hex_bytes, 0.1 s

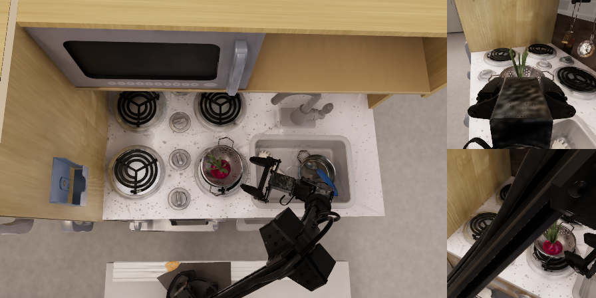R 115 759 115, -91 27 33, 33 -3 94, 56. Camera 917, 7 97 22, 100 -7 0

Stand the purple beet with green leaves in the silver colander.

done
